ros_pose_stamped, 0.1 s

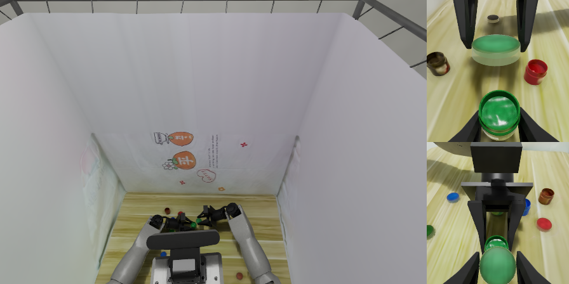R 485 -8 126, -1 90 -44, 100 0 0, 35. L 482 35 64, 1 -91 -41, -100 -2 2, 34. Camera -62 -65 1332, 69 -3 -72, -6 -100 -1
right_pose: {position: {x: 0.4852, y: -0.0083, z: 0.1257}, orientation: {x: -0.599, y: -0.600, z: -0.373, w: 0.377}}
right_gripper: {position: 0.0353}
left_pose: {position: {x: 0.4821, y: 0.0347, z: 0.0638}, orientation: {x: 0.603, y: -0.585, z: 0.382, w: 0.384}}
left_gripper: {position: 0.0342}

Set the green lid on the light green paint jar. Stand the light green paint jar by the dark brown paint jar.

right_pose: {position: {x: 0.4849, y: -0.0026, z: 0.1206}, orientation: {x: -0.600, y: -0.601, z: -0.374, w: 0.372}}
right_gripper: {position: 0.0289}
left_pose: {position: {x: 0.4839, y: 0.0336, z: 0.0660}, orientation: {x: 0.601, y: -0.588, z: 0.383, w: 0.383}}
left_gripper: {position: 0.0291}
